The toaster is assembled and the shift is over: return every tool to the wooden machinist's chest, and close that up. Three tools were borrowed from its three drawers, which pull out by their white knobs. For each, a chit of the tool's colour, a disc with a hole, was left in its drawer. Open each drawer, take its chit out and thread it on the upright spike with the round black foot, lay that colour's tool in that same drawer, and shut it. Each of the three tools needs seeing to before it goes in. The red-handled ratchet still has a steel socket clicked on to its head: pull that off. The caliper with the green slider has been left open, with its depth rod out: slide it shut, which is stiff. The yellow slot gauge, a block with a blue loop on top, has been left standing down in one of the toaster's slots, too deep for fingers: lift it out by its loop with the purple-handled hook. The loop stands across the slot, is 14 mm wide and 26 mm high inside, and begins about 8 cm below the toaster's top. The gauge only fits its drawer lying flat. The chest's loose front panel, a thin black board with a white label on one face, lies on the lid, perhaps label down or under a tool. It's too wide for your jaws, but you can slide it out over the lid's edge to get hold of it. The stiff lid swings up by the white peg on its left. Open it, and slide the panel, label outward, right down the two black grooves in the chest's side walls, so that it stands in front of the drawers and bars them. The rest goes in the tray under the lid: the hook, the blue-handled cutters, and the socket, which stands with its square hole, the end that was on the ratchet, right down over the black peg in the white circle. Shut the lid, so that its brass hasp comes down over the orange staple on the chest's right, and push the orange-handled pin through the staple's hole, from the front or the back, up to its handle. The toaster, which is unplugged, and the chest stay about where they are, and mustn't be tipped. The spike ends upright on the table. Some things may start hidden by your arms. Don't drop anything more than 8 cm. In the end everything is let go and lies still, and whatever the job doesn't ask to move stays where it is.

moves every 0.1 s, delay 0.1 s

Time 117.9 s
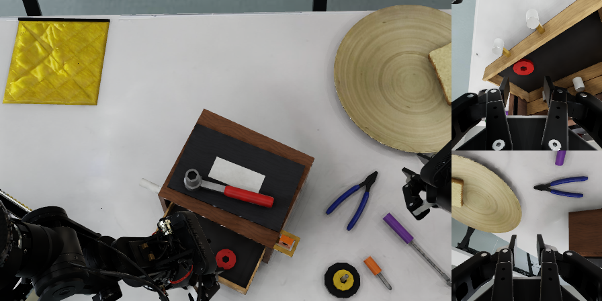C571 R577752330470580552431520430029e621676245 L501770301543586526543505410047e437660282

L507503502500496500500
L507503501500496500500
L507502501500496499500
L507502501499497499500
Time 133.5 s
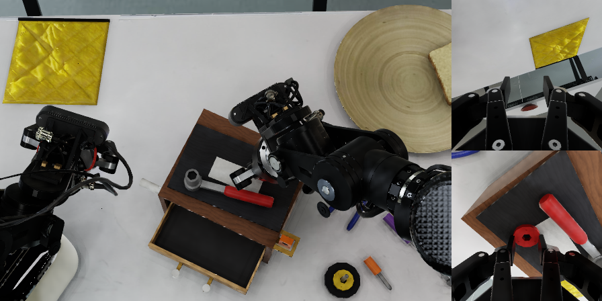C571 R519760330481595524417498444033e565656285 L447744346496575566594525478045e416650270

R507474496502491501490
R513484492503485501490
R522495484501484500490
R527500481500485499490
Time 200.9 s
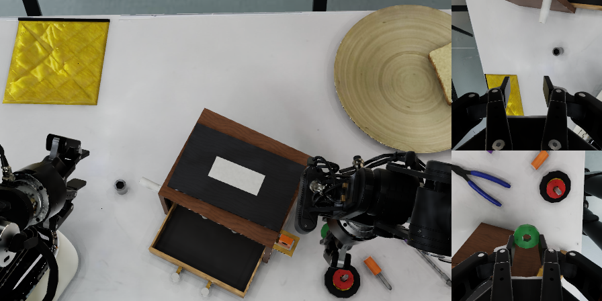C571 R547768305481598503492502400034e580650279 L446748327522584550519447582045e403651258

R511518478497484500490
R509516481498486500490
R507513484498489500490
R504507491499494499490
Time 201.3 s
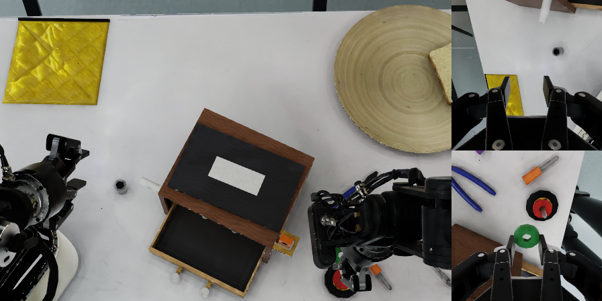C571 R551774298481598496515499401034e581652280 L446748327522584550519447582045e403651258

R503506492499495499490
R504507492500494500490
R504507492499495500490
R503506493499496500490
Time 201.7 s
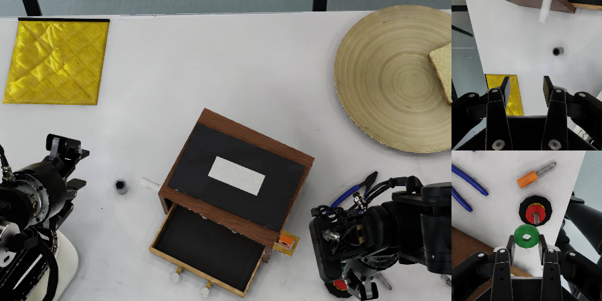C571 R552777295482598494523499403034e581654281 L446748327522584550519447582045e403651258

R503506494499495500490
R503506493499495500490
R504505494499496500490
R503504495500497500490
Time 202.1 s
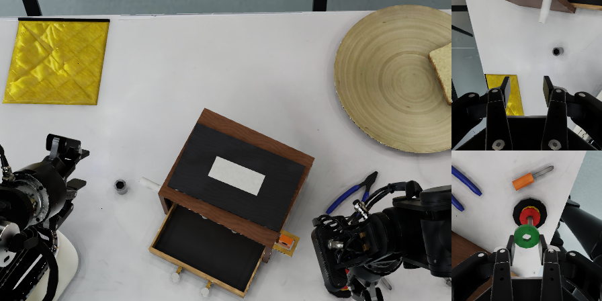C571 R553779293482598492530498405034e581655281 L446748327522584550519447582045e403651258

R502503497
R501501498
hold
hold
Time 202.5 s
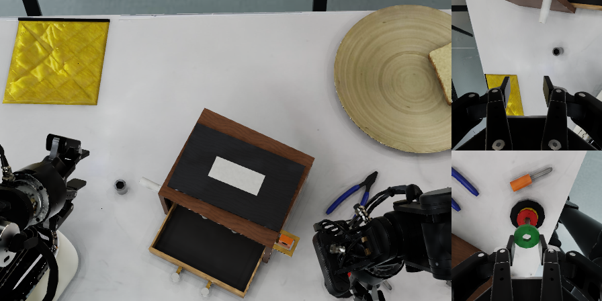C571 R554780293482598492531498405034e581656281 L446748327522584550519447582045e403651258

R501503499
R501505499
R500509499
R500512500
R500513499
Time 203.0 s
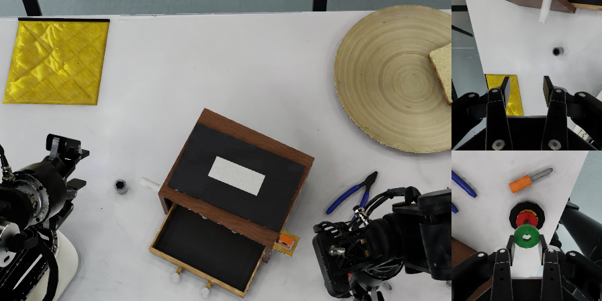C571 R554782293482598492531498405034e580657282 L446748327522584550519447582045e403651258

R500511499
R500509499
R500508500
R499508500
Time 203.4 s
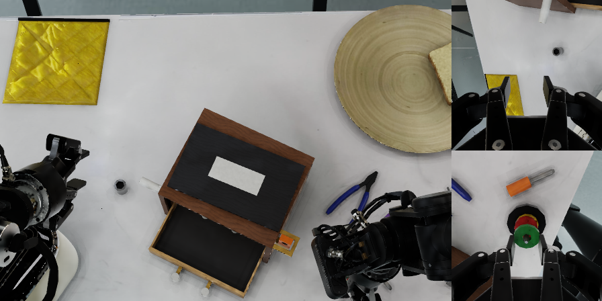C571 R554786292482598492531498405034e580661283 L446748327522584550519447582045e403651258

R499508500
R499507500
R500503500
hold
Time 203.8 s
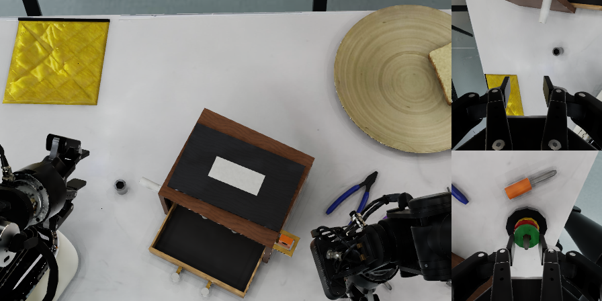C571 R554789292482598492531498405034e579663284 L446748327522584550519447582045e403651258

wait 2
R499500500500500500514
R500500500500500500512
R500500500500500500510
hold
